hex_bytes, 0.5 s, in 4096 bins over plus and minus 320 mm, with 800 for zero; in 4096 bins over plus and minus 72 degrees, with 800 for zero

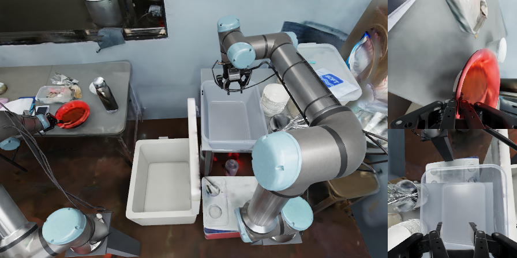R 175 716 668, 21 98 -7, -98 21 1, 50. L -796 1060 746, 58 66 47, 54 -75 38, 4. Camera 1799, -1 84 55, 100 1 0

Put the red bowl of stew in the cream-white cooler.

8008008008008008006D77DE81D7DF8137F47F3FF2
